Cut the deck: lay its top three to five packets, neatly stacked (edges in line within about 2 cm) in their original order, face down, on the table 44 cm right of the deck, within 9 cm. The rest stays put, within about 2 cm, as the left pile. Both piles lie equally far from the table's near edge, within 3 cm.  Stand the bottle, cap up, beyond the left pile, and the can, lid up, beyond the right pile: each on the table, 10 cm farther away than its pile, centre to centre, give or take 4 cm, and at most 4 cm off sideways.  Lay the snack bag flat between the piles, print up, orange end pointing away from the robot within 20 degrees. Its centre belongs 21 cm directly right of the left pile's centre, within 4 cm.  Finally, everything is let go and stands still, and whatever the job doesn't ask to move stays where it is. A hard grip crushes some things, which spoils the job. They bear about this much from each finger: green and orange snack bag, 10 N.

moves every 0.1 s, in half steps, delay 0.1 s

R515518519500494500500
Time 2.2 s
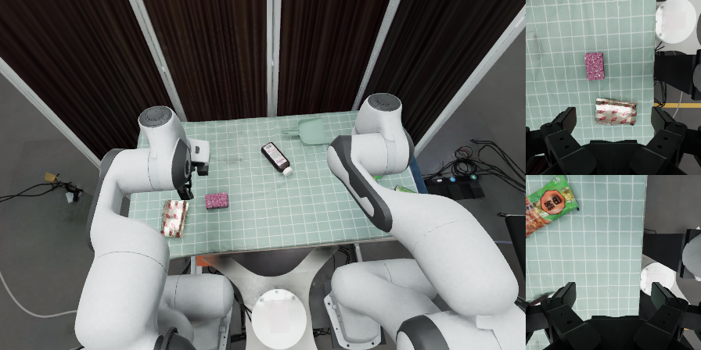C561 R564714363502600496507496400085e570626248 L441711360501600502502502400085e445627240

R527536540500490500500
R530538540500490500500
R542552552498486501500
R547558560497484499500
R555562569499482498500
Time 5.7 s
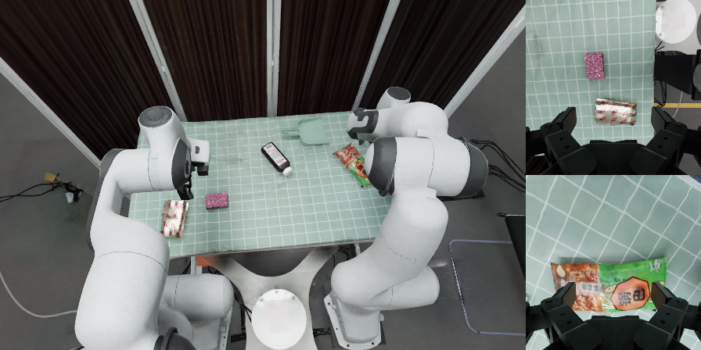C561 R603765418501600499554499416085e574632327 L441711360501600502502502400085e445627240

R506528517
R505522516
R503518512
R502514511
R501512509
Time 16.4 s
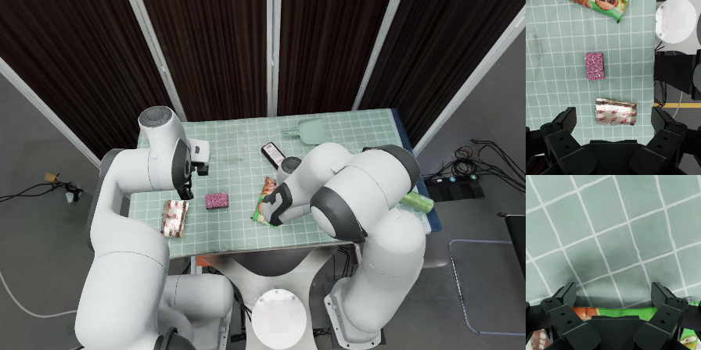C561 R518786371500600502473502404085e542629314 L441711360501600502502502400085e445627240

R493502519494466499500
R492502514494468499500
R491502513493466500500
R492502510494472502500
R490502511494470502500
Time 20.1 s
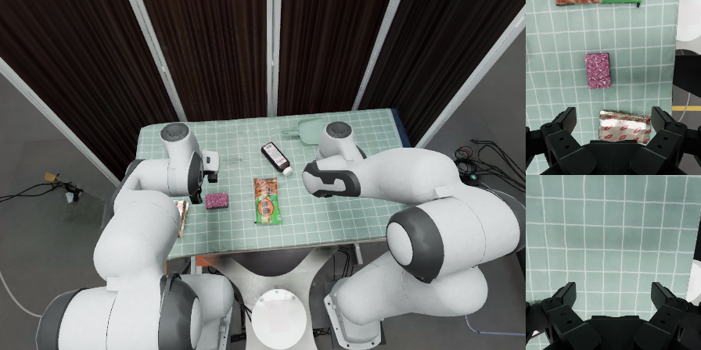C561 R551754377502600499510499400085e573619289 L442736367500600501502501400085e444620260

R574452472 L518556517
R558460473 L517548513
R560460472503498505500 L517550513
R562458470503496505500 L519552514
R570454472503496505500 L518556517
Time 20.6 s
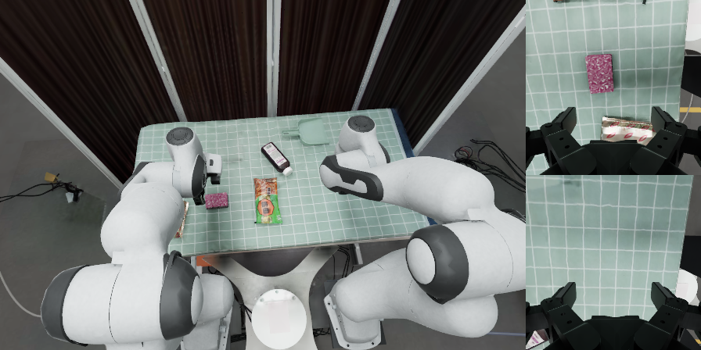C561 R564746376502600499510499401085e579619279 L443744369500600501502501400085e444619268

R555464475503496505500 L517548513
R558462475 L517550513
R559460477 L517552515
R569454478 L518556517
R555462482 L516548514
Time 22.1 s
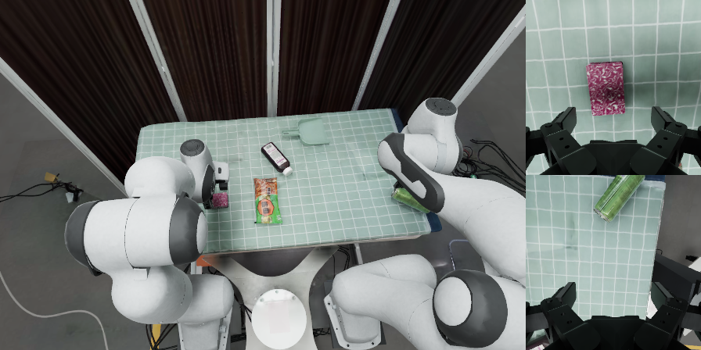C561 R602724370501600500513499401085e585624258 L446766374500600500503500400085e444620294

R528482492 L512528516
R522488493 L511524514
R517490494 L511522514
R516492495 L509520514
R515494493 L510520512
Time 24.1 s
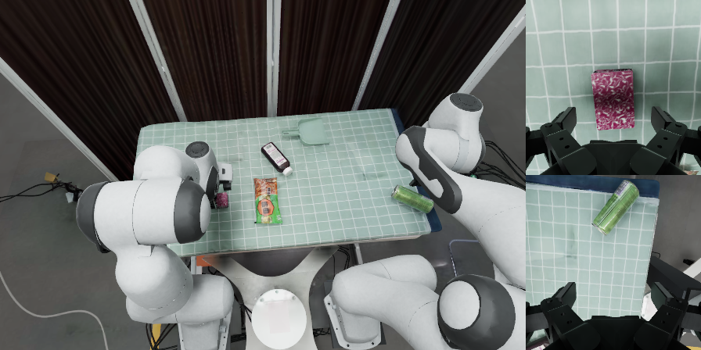C561 R610718369499600500514500401085e586625255 L449773377501600500504500400085e445623303

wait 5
L497512499500492500500
L499526498500484500500
L499526498498486501500
L499534498498492501500
L499536498
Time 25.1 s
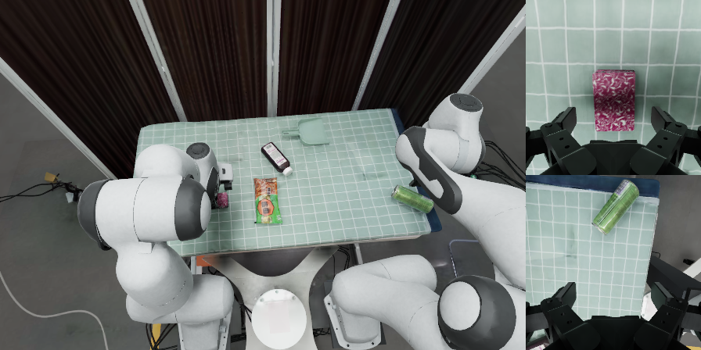C561 R610718369499600500514500401085e586625255 L449775377500600500509500400085e445624305

L498534501
L498532501
L498530504
L498522504
L499522506
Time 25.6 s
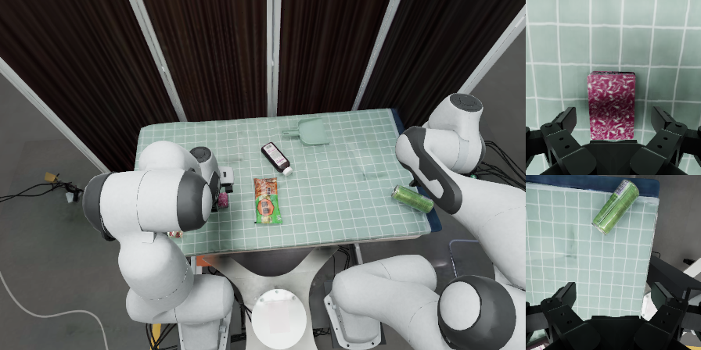C561 R610718369499600500514500401085e586625255 L449779376500600500510500400085e444625310

L499522506
L498522504
L498518504
L498514504
L498510504
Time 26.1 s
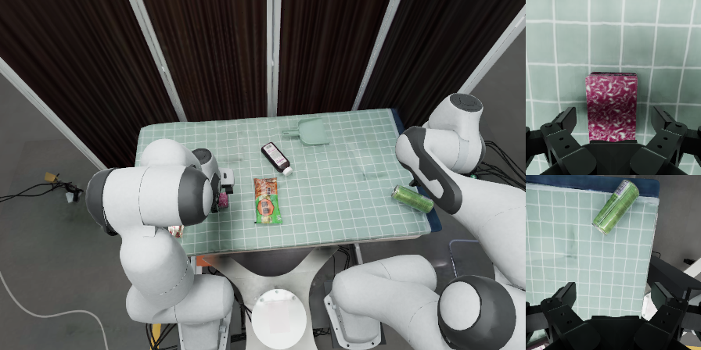C561 R610718369499600500514500401085e586625255 L449782376500600500510500401085e444627312

L498506504
L499506503
L499504503
hold
hold
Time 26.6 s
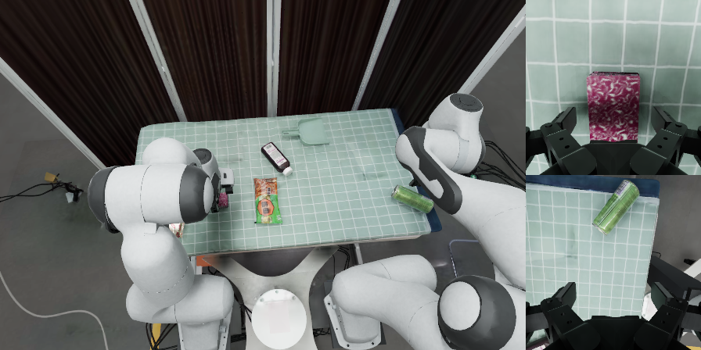C561 R610718369499600500514500401085e586625255 L449783377500600500510500401085e445627314

hold
hold
hold
L502498499500500500460
L502498499500500500460
L502498499500500500460
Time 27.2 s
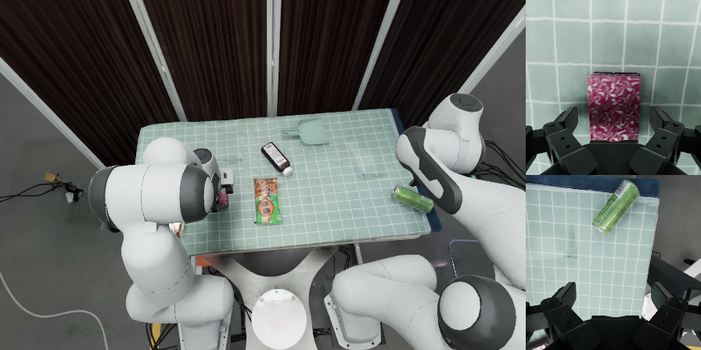C561 R610718369499600500514500401085e586625255 L449783377500600500510500401077e445627314

L500498500500500500460
L499498498500500500460
L499498498500500500460
L499498498500500500460
L499498498500500500460
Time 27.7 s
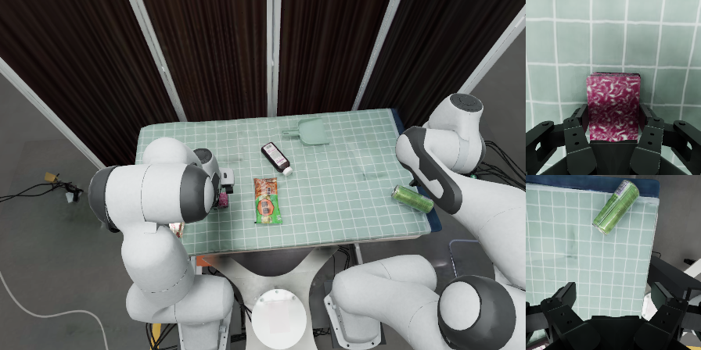C561 R610718369499600500514500401085e586625255 L449783377500600500510500401054e445627314

L499476498
L499452498
L499422498
L498396494
L500412488
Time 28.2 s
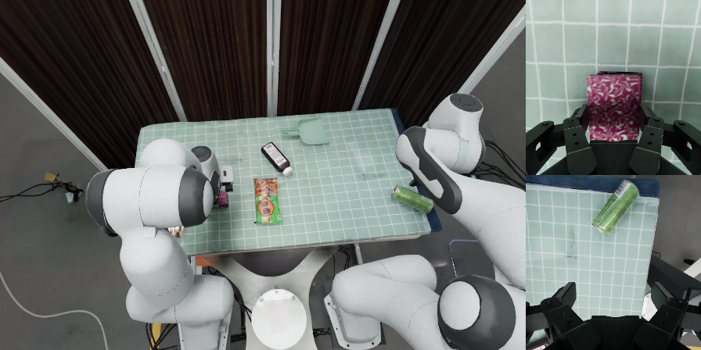C561 R610718369499600500514500401085e586625255 L449779379500600501510501401054e445626310

L500436486
L502466480
L504486476
L504494476494500499490
L503494479
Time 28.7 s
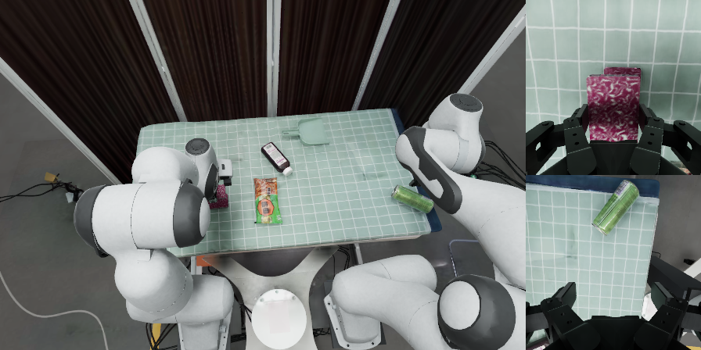C561 R610719369499600500514500401085e586625255 L448770379499600502510502401054e445622301

L505492485
L504490491
L502492496
L499496498
hold
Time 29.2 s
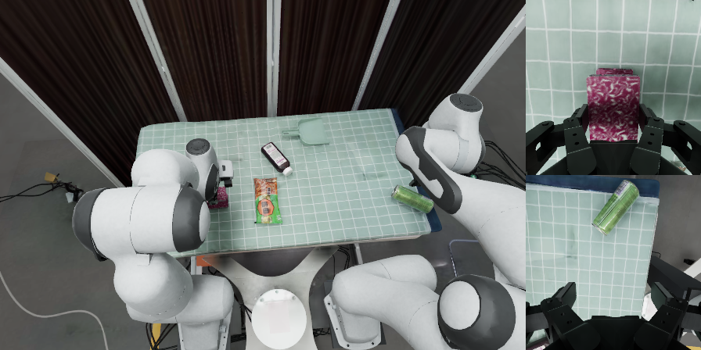C561 R610718369499600500514500401085e586625255 L449769377499600500511500401054e445622299

L496502500
L497502502
hold
hold
hold
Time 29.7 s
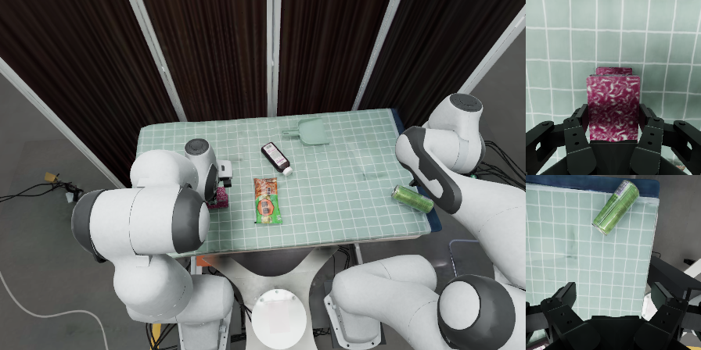C561 R610718369500600500514500401085e586625255 L448769377500600500510500401054e445621299

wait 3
L531502504
L560502505
L561502506
L578504507
L586504509
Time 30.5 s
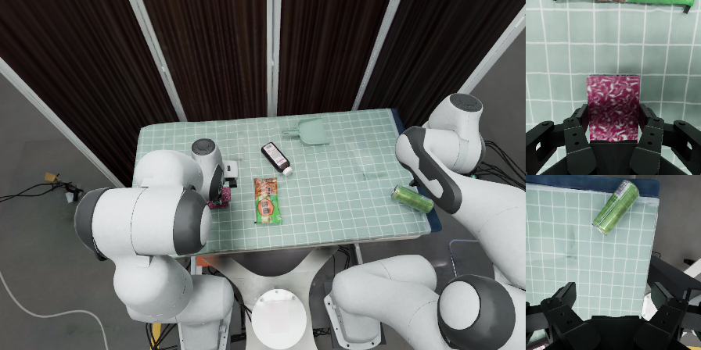C561 R610718369500600500514500401085e586625255 L454769377500600500508500400054e446622299

L597506512
L582506510497498499490
L583508511
L586510512
L596510513
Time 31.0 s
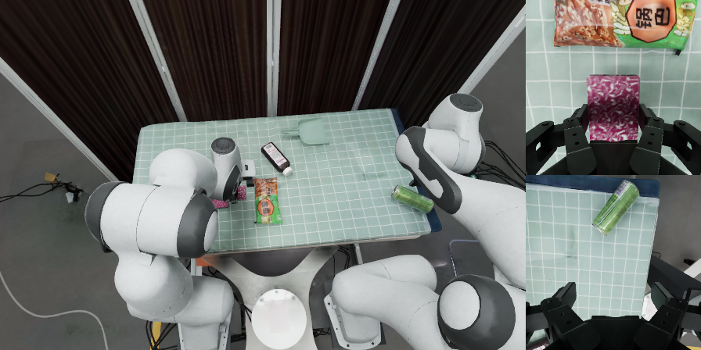C561 R610718369500600500514500401085e586625255 L469768377500600501507500400054e449622300

L581510513
L585510510498498501490
L586510512
L594510514
L579510512
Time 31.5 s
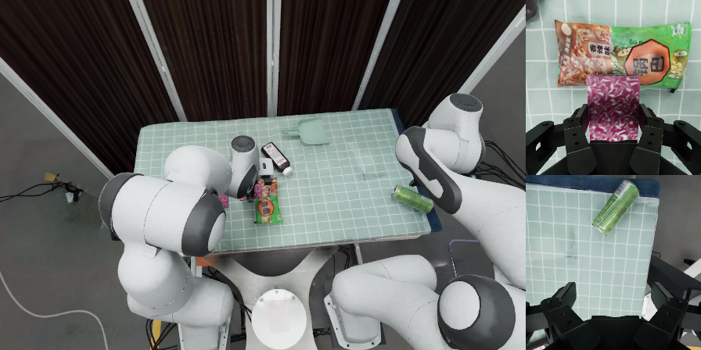C561 R610718369500600500514500401085e586625255 L485768378502600500508500400054e452623303

L581512513
L582512514
L592512515500500504490
L578512515
L581512515
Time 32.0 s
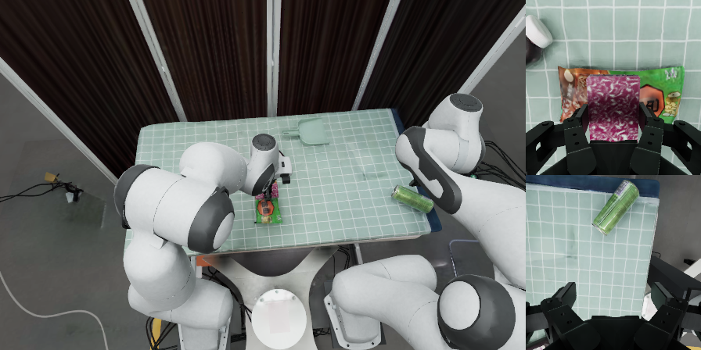C561 R610718369500600500514500401085e586625255 L501768378502600500507500400054e456625307

L582514514
L591514516
L578514515
L581514515
L584514518502500506490
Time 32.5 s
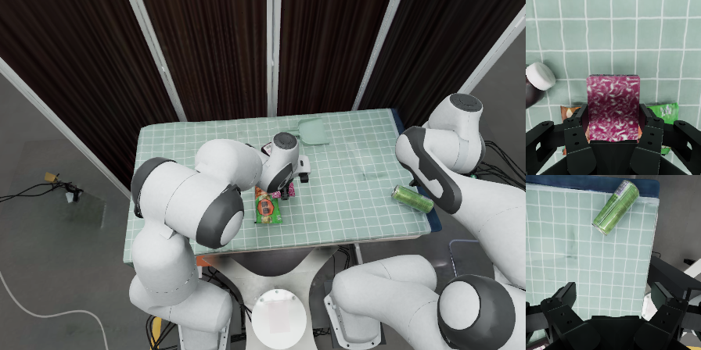C561 R610718369500600500514500401085e586625255 L516768379503600500507499400054e461628310

L592514518
L579514516
L583516516
L584518518
L593516519
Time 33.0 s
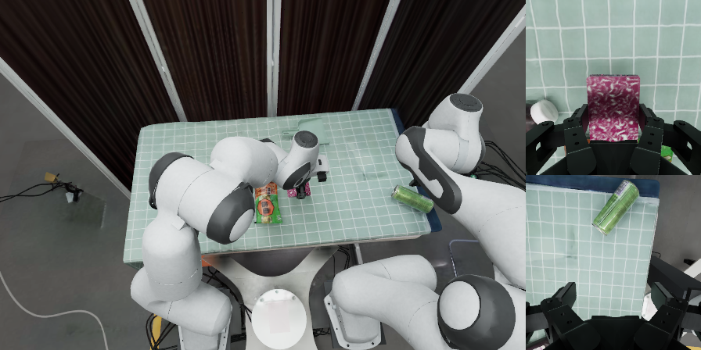C561 R610718369500600500514500401085e586625255 L530767380502600499506499400054e466631314

L577516517
L582520517502500506490
L586522519
L594524521
L579524521
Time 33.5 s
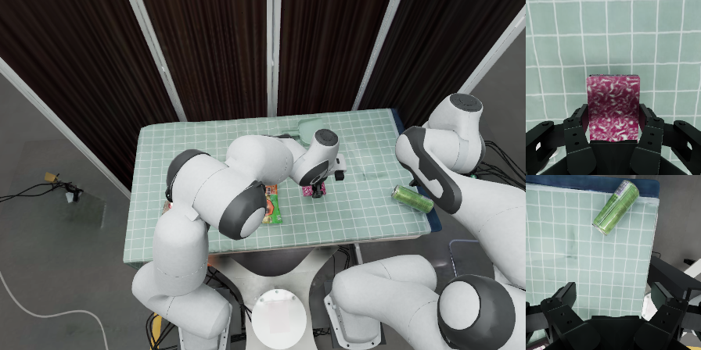C561 R610718369500600500514500401085e586625255 L545768380502600499505498400054e472636318

L564544519503498505490
L545560519503498505490
L532570520503498505490
L526570519504498507490
L523562521506498506490
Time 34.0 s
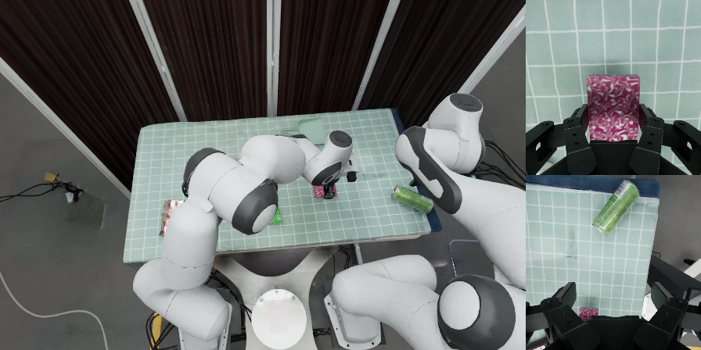C561 R610718369500600500514500401085e586625255 L555773380502600497504497400054e478642323

L520552520508498505490
L516544521509498504490
L511540521508498502490
L508538521510498501490
L508538521510498501490
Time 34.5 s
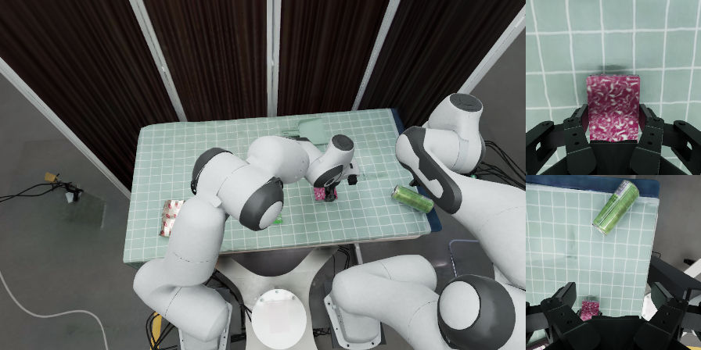C561 R610718369500600500514500401085e586625255 L557779380501600495504495400054e481647326

L507538519510498501490
L509534518510498501490
L509528518511498502490
L509522518511498502490
L509520518511500502490
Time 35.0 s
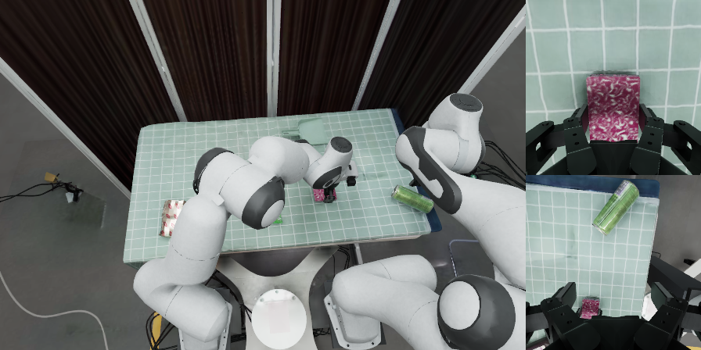C561 R610718369500600500514500401085e586625255 L557783380501600496505495400054e482648327

L509518518510500501490
L507518519510498501531
L507516515507498500531
L505512508506498501531
L503506505503500501524
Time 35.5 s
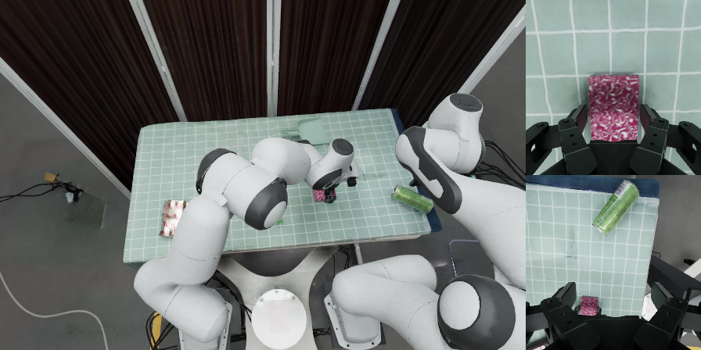C561 R610718369500600500514500401085e586625255 L558784382500600499505499400065e484650327

L501502502500500500515
L498498501500500500507
hold
hold
hold
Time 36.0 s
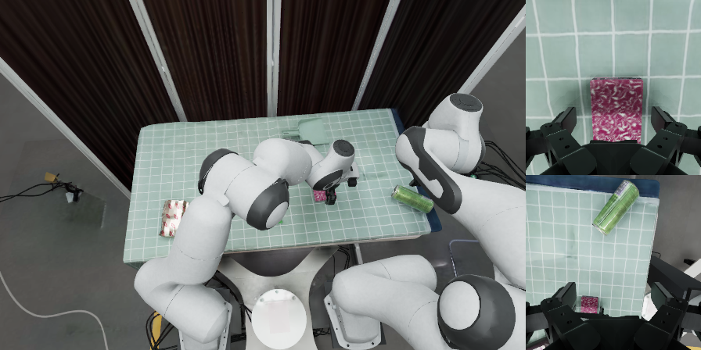C561 R610718369500600500514500401085e586625255 L558785383500600500505500400085e484650327

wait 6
L496468498
L496440498
L480422510500512504500
L460414516501522509500
L437430528501536513500
L421450536503546517500
L412468537503550519500
